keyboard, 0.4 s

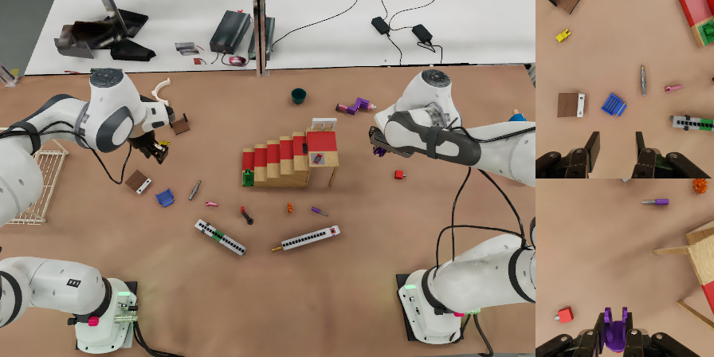R 360 986 589, -12 99 2, -90 -11 41, 23. L -355 919 530, 0 100 0, 90 0 -43, 41. Camera 1206, -1 90 44, 100 1 0

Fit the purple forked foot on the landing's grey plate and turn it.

R> a40 r19 w2 k14 e1 j6 x23
